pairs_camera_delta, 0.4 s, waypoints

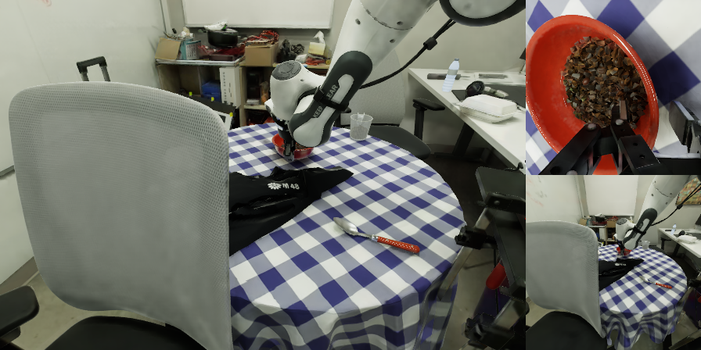R 97 -75 935, 13 50 86, -21 86 -47, 43. Camera 470, 0 -85 -53

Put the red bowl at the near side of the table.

position x=+1 y=-1 z=-2 rotation rx=+0.4 ry=+0.0 rz=+0.0 grip=-43
